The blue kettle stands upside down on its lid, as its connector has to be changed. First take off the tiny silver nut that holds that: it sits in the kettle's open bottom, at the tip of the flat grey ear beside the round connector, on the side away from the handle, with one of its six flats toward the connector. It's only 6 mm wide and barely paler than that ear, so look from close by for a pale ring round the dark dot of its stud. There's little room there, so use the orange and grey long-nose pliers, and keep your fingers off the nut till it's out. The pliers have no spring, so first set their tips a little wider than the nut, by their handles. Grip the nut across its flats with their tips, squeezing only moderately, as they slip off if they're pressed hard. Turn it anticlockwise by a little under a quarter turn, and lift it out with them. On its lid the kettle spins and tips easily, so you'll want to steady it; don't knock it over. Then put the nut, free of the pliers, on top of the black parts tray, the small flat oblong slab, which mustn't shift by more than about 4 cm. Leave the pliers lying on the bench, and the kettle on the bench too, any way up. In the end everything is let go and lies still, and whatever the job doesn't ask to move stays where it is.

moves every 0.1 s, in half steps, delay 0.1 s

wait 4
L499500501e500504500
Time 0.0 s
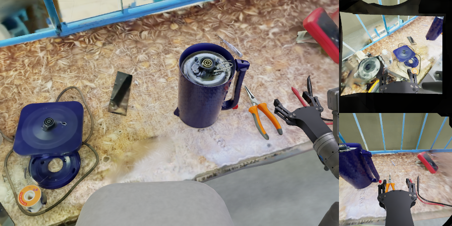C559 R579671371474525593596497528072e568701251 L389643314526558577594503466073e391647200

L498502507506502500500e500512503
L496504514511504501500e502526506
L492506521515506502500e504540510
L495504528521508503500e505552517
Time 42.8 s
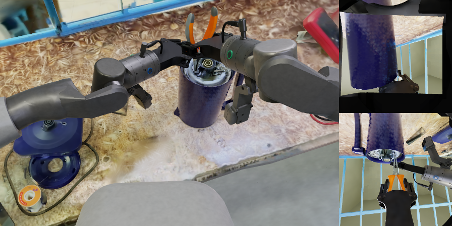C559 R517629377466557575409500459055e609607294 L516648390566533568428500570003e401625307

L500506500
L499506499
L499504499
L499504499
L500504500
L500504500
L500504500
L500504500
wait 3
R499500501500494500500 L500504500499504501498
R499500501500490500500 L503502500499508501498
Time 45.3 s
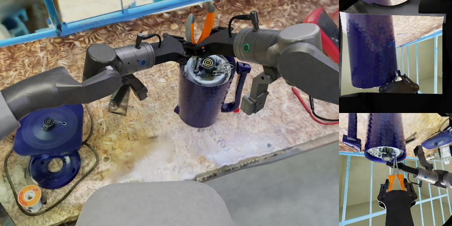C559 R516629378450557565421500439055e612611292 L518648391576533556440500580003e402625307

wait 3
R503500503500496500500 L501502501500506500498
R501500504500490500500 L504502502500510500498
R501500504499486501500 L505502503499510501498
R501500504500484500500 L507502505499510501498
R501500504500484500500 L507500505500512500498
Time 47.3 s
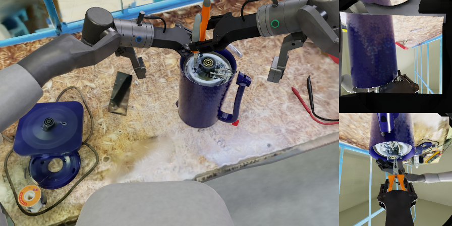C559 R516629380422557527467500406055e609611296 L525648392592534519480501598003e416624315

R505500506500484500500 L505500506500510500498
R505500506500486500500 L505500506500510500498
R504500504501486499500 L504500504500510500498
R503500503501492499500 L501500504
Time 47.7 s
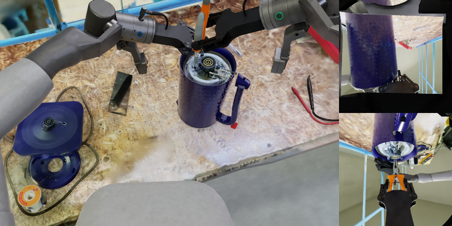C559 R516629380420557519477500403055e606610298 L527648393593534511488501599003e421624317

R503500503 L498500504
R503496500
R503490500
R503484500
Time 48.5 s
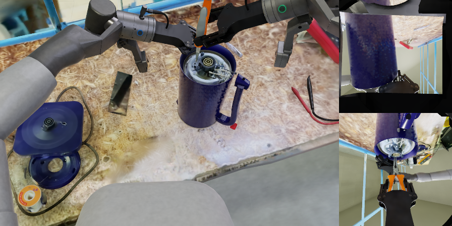C559 R517627381420557519477500403055e604608299 L527648393594534511488501599003e423624317

R497478497
R496480496
R496482496
R499482496
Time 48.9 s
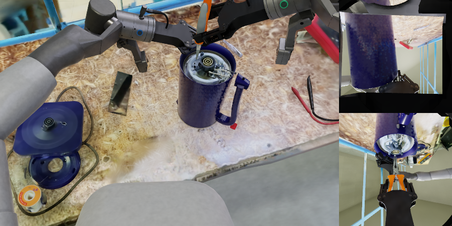C559 R517625381420557519477500403055e604607300 L527648393594534511488501599003e423624317

R497482497
R497482497
R496484496
R498484494
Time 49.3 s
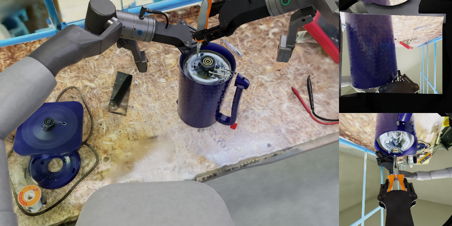C559 R517623381420557519477500403055e603606300 L527648393594534511488501599003e423624317

R498484494
R497484497
R497484497
R496484496e495484497
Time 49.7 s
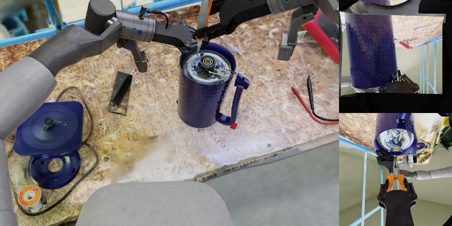C559 R517622381420557519477500403055e603606300 L527648393594534511488501599003e423624317

R496484496e495482497
R497484497
R499484496
R498486494
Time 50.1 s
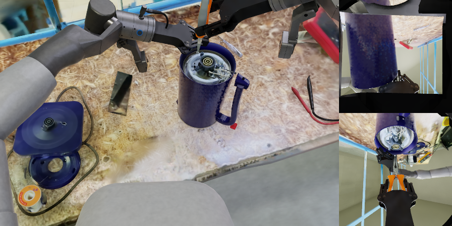C559 R517620381420557519477500403055e602604299 L527648393594534511488501599003e423624317

R496490496
R496492496
R498494494
R499494496
R499492496
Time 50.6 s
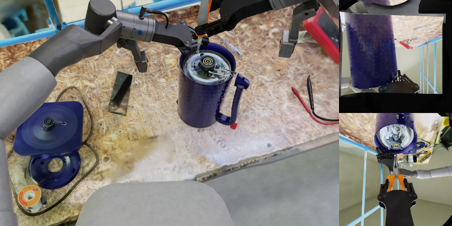C559 R517619381420557519477500403055e602603299 L527648393594534511488501599003e423624317

R499494499
R499496499
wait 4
R497488500491512502500 L500500500500500500514
R497476500480524504500 L500500500500500500514
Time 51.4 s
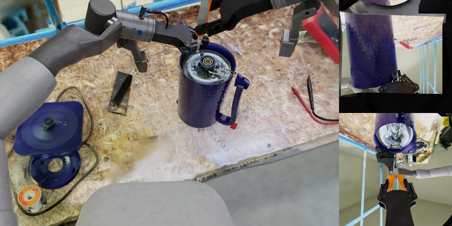C559 R517618381420557520474498403055e602603299 L527648393593534511488501599004e423624317

R496478496486518505500 L501500499500500500511
R495480497486518505500
R490478495480524507500
R492482497487518503500
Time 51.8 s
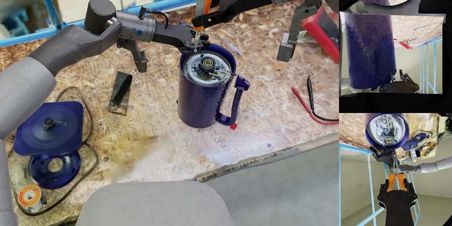C559 R516614381421557524461485409055e602602298 L526648393593534511488501599015e423624317

R489490494490514504500 L497488500
R488494495486518505500 L490476501
R485494492484518506500e501486492 L486468502
R488498495488514505500e499480487 L479476503
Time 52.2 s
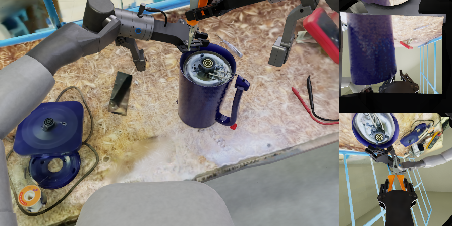C559 R513611380422556529450473418055e602602298 L525646393593534511488501599015e422623317

R496500498493510501500 L474482501
R495502497493508501500 L472488501
R493502498491510502500 L475488498
R492502497491508502500e499478487 L473490497
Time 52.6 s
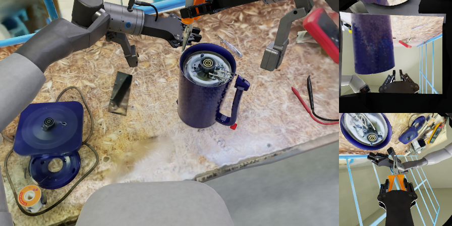C559 R512610379424556532445468423055e602599297 L520643393593534511488501599015e419622316

R493502495494508502500e497474484 L472490498
R496502498496510501500 L472490498
R499504499496506501500 L482494500
R499504499496506501500 L482494497500498500500
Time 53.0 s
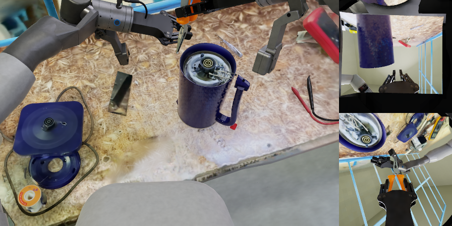C559 R510610379424556533441464428055e602596294 L515641393594534511488501599015e416621314

R496502498493508501500e495480488 L476494494500496500500
R495500497491508502500e494476487 L471490494
R496502501493508501500 L473490494501498501500
R494504500494508502500 L473490494501496501500
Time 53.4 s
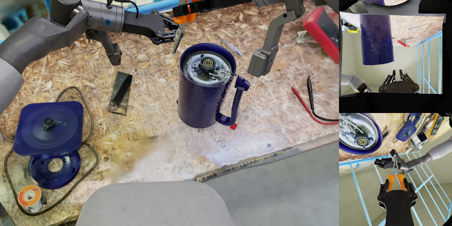C559 R509610379425556535438459434055e601593293 L509640393593534514485501599015e411620312

R493504498494508502500 L473490494
R495502497493508501500 L473490494500498500500
R496502498496506501500e494482490 L483494496
R495502497496506501500e495482488 L482494495500498500500
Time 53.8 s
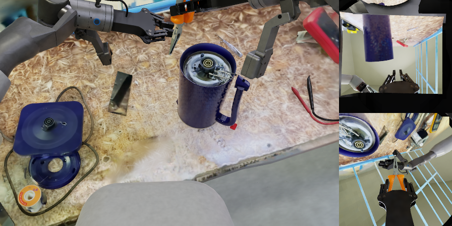C559 R507610378426556536435455438055e601591292 L504638392593534516483500599015e407620310

R496504498493508501500 L479494492500496500500
R493502498493508504500 L472490493
R493504498493508504500 L474490491500496500500
R495504497493508501500 L474490491500496500500
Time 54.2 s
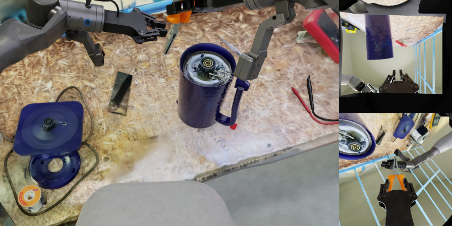C559 R506610378427556538433451444055e600589290 L500637391592534518480500598015e403619307

R495504497493508501500 L474490491500496500500
R493502498493508504500 L473490494500496500500
R496504498496504501500 L482494495
R496504498496504501500 L483494493500496500506
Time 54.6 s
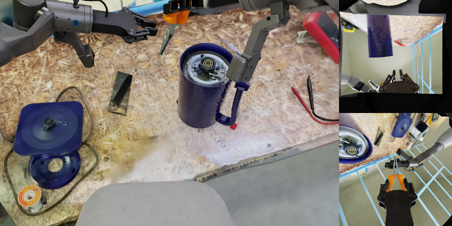C559 R505610378428557539432447450055e599587289 L494635390592534521477500597015e398619303

R495504497494508502500 L479492492500496500506
R495504497491508502500 L474490491501496499500
R493502495491508502500 L474490491500494500500
R494502500493508504500 L474490491
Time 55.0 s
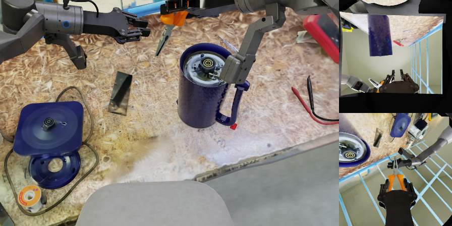C559 R503610377428557540430443456055e599586289 L490634389591534524474501597020e395618300

R493504498494508502500 L474488491501496501500
R493506498491508502500 L473490494501494501500e480508480
R495504497494504502500 L483494493e487510488
R496502498496504501500 L485492492500498497500
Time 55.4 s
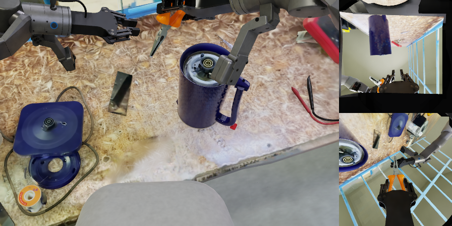C559 R502611377429557541430440463055e598584288 L484632388590535528470500595020e391619297

R493504498494508502500 L479492492501496499500
R489504496493508504500 L473490494
R489506494491508502500 L474486491500496500500
R489504496491508502500 L474486491500494500500
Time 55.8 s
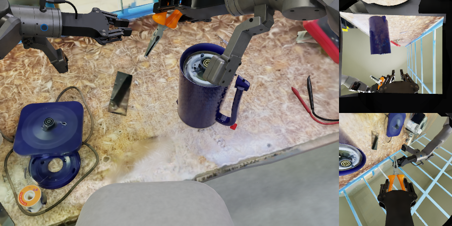C559 R500611376430557542429436469055e597584288 L480631386589534530468500595020e388620293

R489504496493506504500 L474486491
R490504498493508504500 L476488491501496499500
R495506497494506500500 L485490495
R493504495494504500500 L483490493500496500505
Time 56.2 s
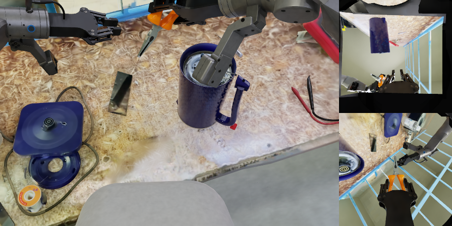C559 R498611376431558543430433476055e596582288 L474630385588534534464500593020e385620290

R492506497493506504500 L479488492500496500505
R489506496493508504500 L474486491501496499500
R489508496491508502500 L475486490501496499500
R488506495493508504500 L475488490500494500500
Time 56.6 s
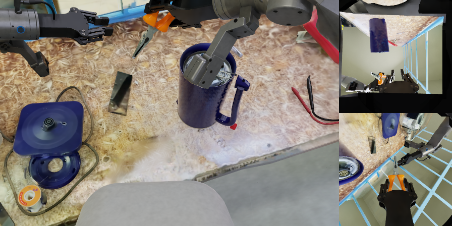C559 R496611375431558544430431483055e595581288 L469628384587534536461501592024e383620286

R489506496493508504500 L475486493
R489508494491506502500 L475486493503496500500
R493506498496504501500 L482490495
R493506498496504501500 L483490493500496500500
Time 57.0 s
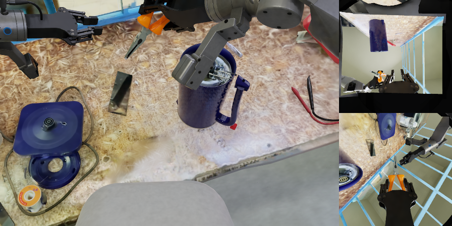C559 R494612374432559544431428490055e593580288 L464626383585534539458500591024e381620282

R492508497493506504500 L479490492500496500500
R490508495491508502500 L474486491501494499500
R490510495491508502500 L474488491
R489508494493508504500e501506507 L475486493501496501500
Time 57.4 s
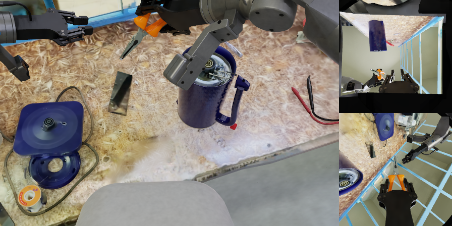C559 R492613374433559545432426497055e593580288 L459625381584534542455501589024e379621279

R489510494493508504500e502508509 L475486493501494501500
R486508494491506505500 L474486491
R492506497494504502500 L483490493501498499500
R495508497494504502500 L482490495501496499505
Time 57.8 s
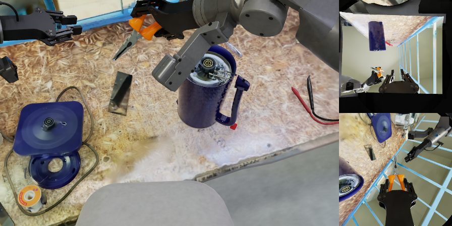C559 R490614373434560545435425504055e592581289 L454623380583534545452500588024e377621276

R493510495493506504500 L478488493500494500505
R490512495491506502500 L474486491
R489512494491506502500 L475486493503496500500
R489510496493508504500 L472488493501494499500
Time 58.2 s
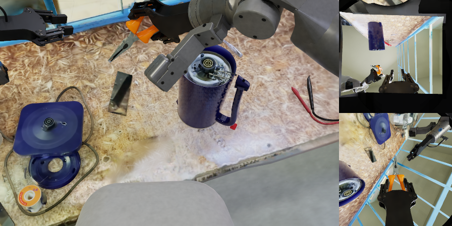C559 R488615373434560545437423510055e591580289 L450622379581534548449500586029e376622273

R490512495493508504500 L472488493500494500500
R489512494493506504500 L474486491501494501500
R493510495494504502500 L483488493
R489516494490508504500 L495494497
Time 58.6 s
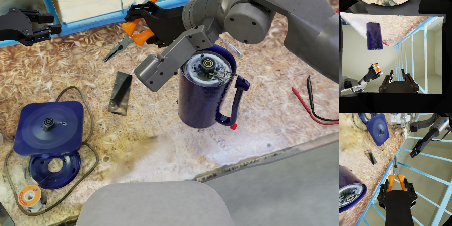C559 R486617372435561546440422517055e590580290 L444620377579534551445500584029e375622269

R485522492484514506500
R481526490481516509500 L501496499
R489520494488510505500 L501496499
R489522494488510505500 L501498499
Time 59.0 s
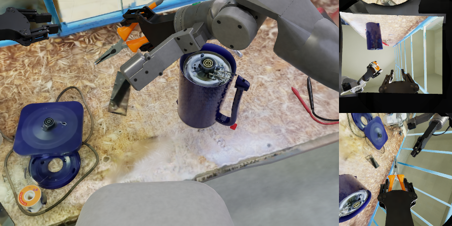C559 R484620371437562546446422530055e589580291 L444620377579534551445500584029e375622269

R488524492485514508500 L503498500
R486530491484516509500
R492520494488510505500e501512513
R492522494490508504500e502514514
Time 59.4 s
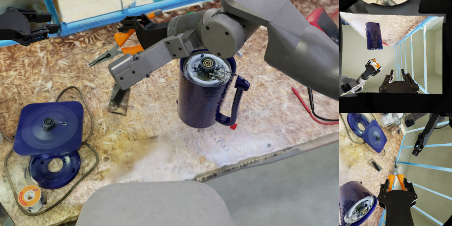C559 R482625370438564547453423544055e588580292 L444620377579534551445500584029e375622269

R490524495488510508500
R491532492487512506500
R492532494487514506500
R493522493491508505500
